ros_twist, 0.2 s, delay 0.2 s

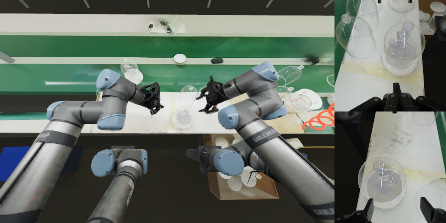R 303 -187 210, -5 53 -85, 100 8 0, 76. L 288 30 218, 4 -53 -85, -100 -8 1, 0. Camera 71 -1 755, 33 0 -94, 0 -100 1

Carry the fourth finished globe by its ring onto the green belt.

right_twist: {linear: {x: -0.018, y: -0.022, z: -0.010}, angular: {x: 0.00, y: 0.00, z: 0.00}}
right_gripper: {position: 0.075}
left_twist: {linear: {x: -0.024, y: -0.019, z: -0.012}, angular: {x: 0.00, y: 0.00, z: 0.00}}
left_gripper: {position: 0.000}
